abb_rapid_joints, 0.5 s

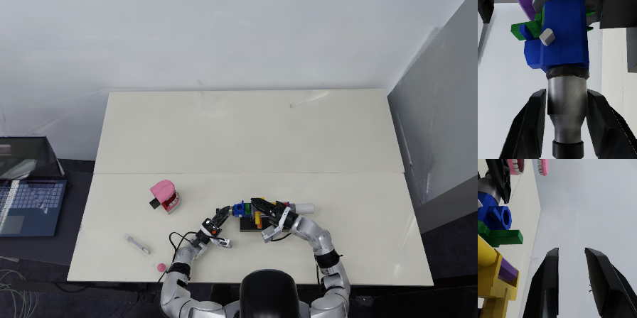R joints -30 -23 10 -9 -45 -33 31, 323 14 198, 50 86 -7, 0 9 100, 22. L joints -23 40 -30 29 67 -29 48, 338 98 88, 69 -69 22, 21 -10 -97, 31. Camera -9 57 1138, 45 0 -89, -2 -100 -1
T_ROB_R: MoveAbsJ [-29.9,-22.8,10.1,-8.9,-45.3,-33.4,30.6], vmax, fine, tool0;
T_ROB_R: g_MoveTo 21.6;
T_ROB_L: MoveAbsJ [-22.8,39.8,-29.6,28.6,67.3,-28.6,48.2], vmax, fine, tool0;
T_ROB_L: g_MoveTo 30.7;

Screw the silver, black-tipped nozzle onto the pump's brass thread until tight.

T_ROB_R: g_MoveTo 21.2;
T_ROB_L: MoveAbsJ [-22.5,41.2,-29.1,26.7,64.7,-30.4,44.3], vmax, fine, tool0;
T_ROB_L: g_MoveTo 40.2;
